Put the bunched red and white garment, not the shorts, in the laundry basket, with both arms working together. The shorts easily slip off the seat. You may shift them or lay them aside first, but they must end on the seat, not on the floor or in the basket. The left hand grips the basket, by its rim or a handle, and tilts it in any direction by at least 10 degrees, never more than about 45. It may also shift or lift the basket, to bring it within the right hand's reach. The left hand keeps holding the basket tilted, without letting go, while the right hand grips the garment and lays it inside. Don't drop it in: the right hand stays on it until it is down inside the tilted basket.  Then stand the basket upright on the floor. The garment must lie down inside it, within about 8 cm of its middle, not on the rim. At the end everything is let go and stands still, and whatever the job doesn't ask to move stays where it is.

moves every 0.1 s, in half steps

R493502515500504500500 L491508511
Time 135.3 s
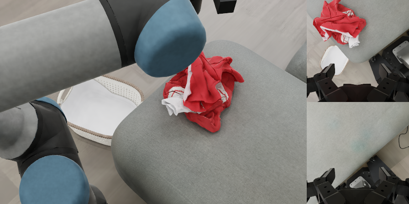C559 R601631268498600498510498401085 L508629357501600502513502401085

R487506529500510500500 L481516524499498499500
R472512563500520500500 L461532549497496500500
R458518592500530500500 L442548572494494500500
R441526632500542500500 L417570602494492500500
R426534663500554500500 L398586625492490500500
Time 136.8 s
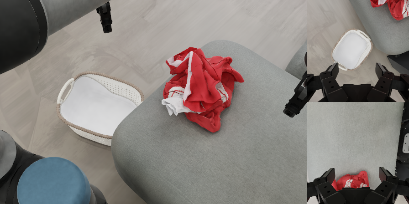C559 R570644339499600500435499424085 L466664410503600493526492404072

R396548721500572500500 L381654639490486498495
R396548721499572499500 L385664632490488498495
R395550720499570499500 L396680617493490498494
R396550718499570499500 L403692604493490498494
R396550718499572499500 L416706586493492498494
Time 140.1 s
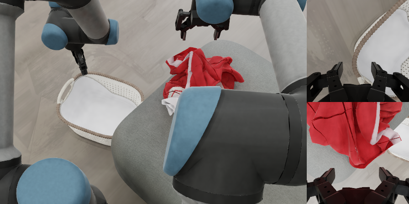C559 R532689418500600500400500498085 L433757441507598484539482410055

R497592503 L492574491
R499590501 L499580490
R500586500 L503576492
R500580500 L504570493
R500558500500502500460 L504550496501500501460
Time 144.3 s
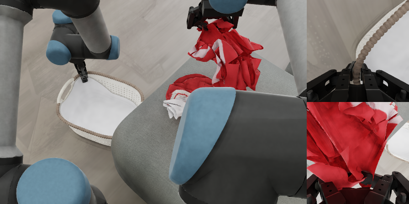C559 R537677413500600500400500499013 L432772439507598484540483410009

hold
hold
hold
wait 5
R512502489 L496486504
R523502475 L490470507
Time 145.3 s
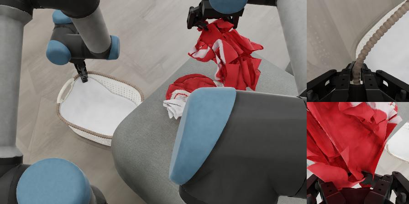C559 R538677412500600500400500499013 L432771439507598484540483410009

R552502447 L479440512500498500491
R577500424 L466414513501494499491
R604498398 L448390503507474499491
R623496380 L434372492511454497491
R634496368 L428358472517434498491
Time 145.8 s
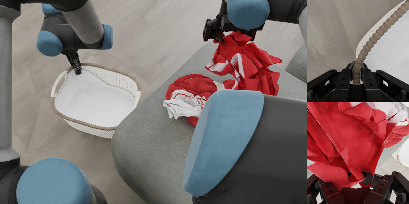C559 R550678401500600499400500499013 L426759440508599487548484414009

R642496362 L426348457520420498491
R644496359 L440344441521412496491
R645498356 L453342431524406496491
R637510363 L478344419526404495491
R629520371 L496346412526402495491
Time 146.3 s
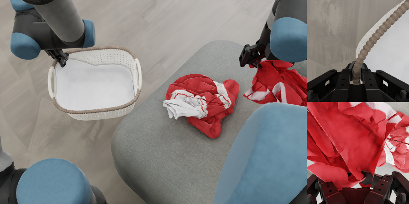C559 R571678380500600500400500499013 L418736431512599503581492442009

R607548392 L519354410526406495491
R588572413 L533362410523410495491
R564582436 L550372413521416496491
R545584457 L561380416521420496491
R527578474 L567390422518428496491
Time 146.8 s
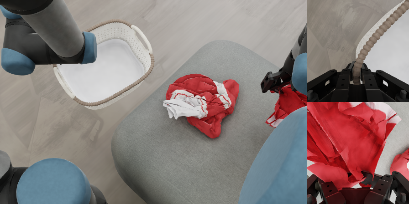C559 R583687368500600500400500499012 L423715418508598520599495485009

R516572485 L569398428518432496491
R509554492 L562416440516444496491
R504538493 L553432452514454497491
R502524496 L536454468510470499491
R502516496 L523472481507482499491
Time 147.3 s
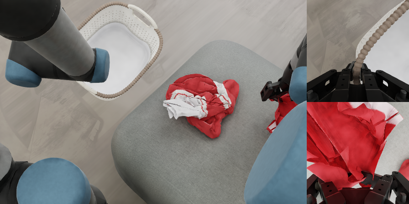C559 R585694366500600500400500499012 L432703409503596529599494512009

R500510497 L513484490504490499491
R500508497 L507492496
R501506499 L504496499
R501504499
hold
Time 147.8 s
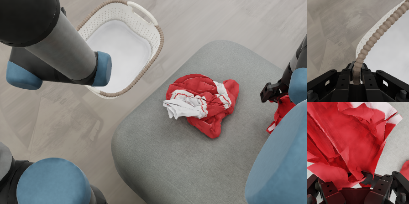C559 R585695366500600500400500499012 L433702408502595530599493515009

hold
hold
hold
hold
R500498500500500500540
R500498500500500500540
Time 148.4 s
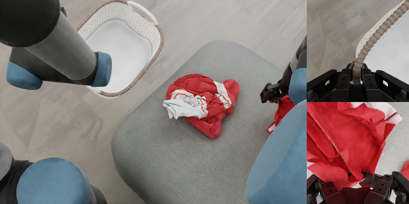C559 R585696366500600500400500499012 L433702409502595530599493515009

R500496500500500500540
R500496500501500499540
R501496501501500499540
R500494503501500499540
R499494501501500499536
